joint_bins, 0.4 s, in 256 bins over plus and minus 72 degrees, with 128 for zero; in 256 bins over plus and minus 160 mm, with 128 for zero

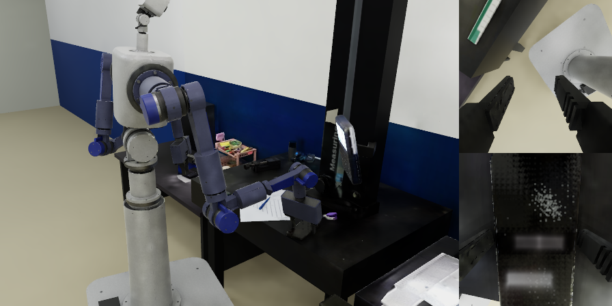R joints -75 83 87 -91 15 85 -25, 526 -292 16, 26 14 -96, 48 -88 0, 81. L joints 94 99 -50 -122 15 110 3, 208 237 102, 12 -8 -99, -57 -82 0, 38. Base. Camera -284 -1499 845, 36 87 -34, 92 -38 0

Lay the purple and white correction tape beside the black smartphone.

133 131 132 122 127 136 137 173 128 128 128 128 128 128 128 118 128 128 128
